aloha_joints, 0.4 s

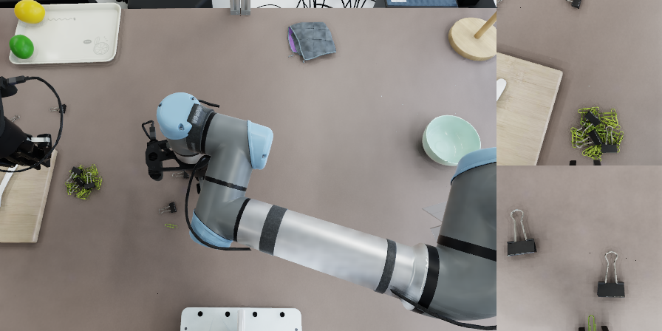R joints 24 -27 57 -80 107 -26, 431 94 13, 0 0 -100, 99 15 0, 18. L joints -48 -94 -114 -97 -121 -68, 422 427 143, 0 0 -100, 25 -97 0, 18. Camera 181 -11 785, 34 -1 -94, -1 -100 1
[-0.831, -1.642, -1.983, -1.696, -2.118, -1.192, 0.21, 0.425, -0.468, 0.999, -1.394, 1.869, -0.455, 0.21]

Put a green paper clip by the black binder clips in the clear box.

[-0.831, -1.642, -1.983, -1.696, -2.118, -1.192, 0.20, 0.425, -0.470, 0.999, -1.392, 1.869, -0.454, 0.08]
